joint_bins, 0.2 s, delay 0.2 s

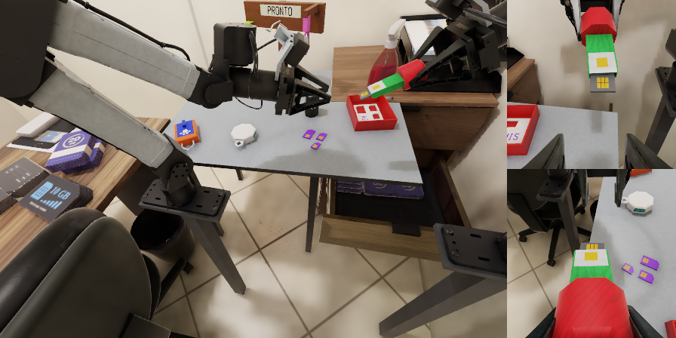R joints 11 85 69 -78 -56 -94, 207 -129 218, -20 81 -55, 98 22 -3, 40. L joints -38 66 22 29 41 10, 188 23 191, 17 -96 -20, -99 -17 1, 39. Camera -241 4 438, 62 29 -73, 28 -95 -14

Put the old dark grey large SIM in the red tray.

128 128 128 128 128 128 86 119 138 129 138 119 125 98
